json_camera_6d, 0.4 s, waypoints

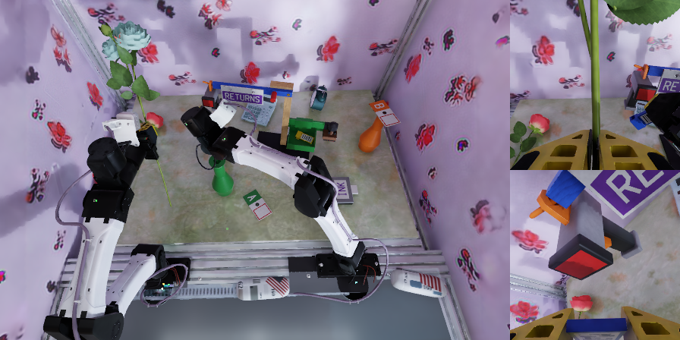R -152 -176 898, -18 -59 79, 70 49 52, 30. L -290 -116 747, 12 -78 62, 99 5 -13, 4. Camera 942, -2 -51 -86
{"right": {"position": [-0.152, -0.176, 0.898], "rotation": [0.691, -0.646, -0.324, 0.700, 0.488, 0.521], "gripper": 0.030}, "left": {"position": [-0.290, -0.116, 0.747], "rotation": [-0.072, -0.628, -0.775, 0.990, 0.048, -0.131], "gripper": 0.004}}

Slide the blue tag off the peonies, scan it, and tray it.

{"right": {"position": [0.012, -0.173, 0.849], "rotation": [0.806, -0.560, -0.191, 0.582, 0.690, 0.430], "gripper": 0.018}, "left": {"position": [-0.219, -0.127, 0.734], "rotation": [-0.168, -0.619, -0.767, 0.891, 0.239, -0.387], "gripper": 0.000}}
